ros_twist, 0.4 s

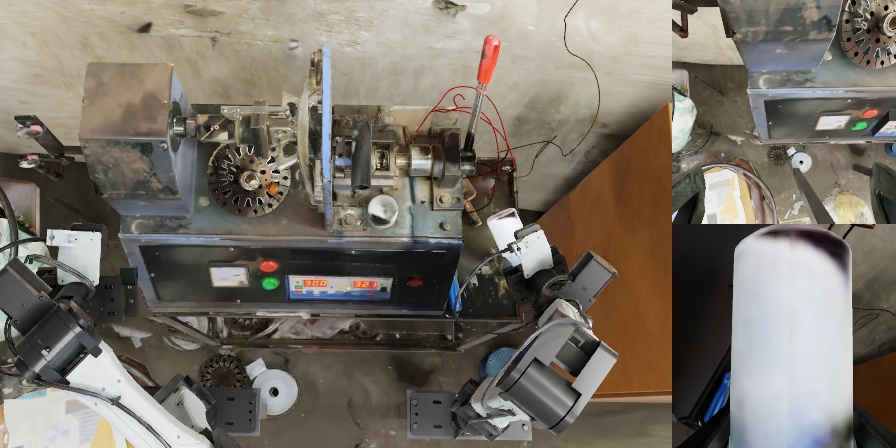R 280 -334 -12, 64 20 -74, 43 -90 13, 55. L 188 329 274, 56 -2 -83, 0 -100 2, 83. Camera 6 -4 1342, 24 0 -97, 2 -100 0

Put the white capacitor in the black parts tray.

right_twist: {linear: {x: 0.164, y: -0.054, z: -0.220}, angular: {x: 0.19, y: 0.36, z: -0.54}}
right_gripper: {position: 0.014}
left_twist: {linear: {x: 0.000, y: 0.000, z: 0.000}, angular: {x: 0.00, y: 0.00, z: 0.00}}
left_gripper: {position: 0.084}
